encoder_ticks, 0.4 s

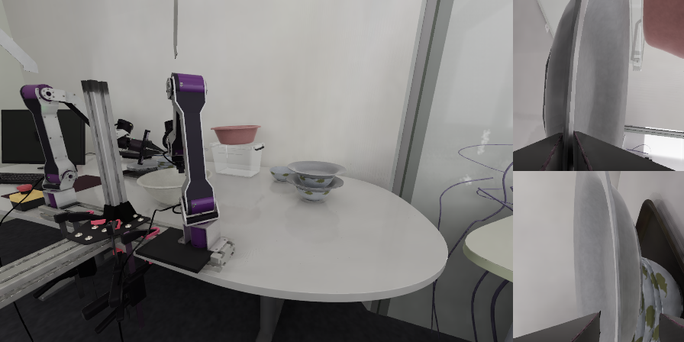R joints 50 97 44 37 15 94, 335 41 178, 78 55 -28, -23 -16 -96, 29. L joints 8 89 40 17 54 -63, 378 201 171, 61 -72 -32, 21 -23 95, 3. Camera -372 -583 348, 90 36 -27, 37 -93 0
2614,3147,2545,2473,2217,3117,29,2137,3064,2502,2238,2659,1326,3

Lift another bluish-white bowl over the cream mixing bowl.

2550,3050,2522,2335,2215,3135,30,2222,3041,2470,2309,2578,1252,0
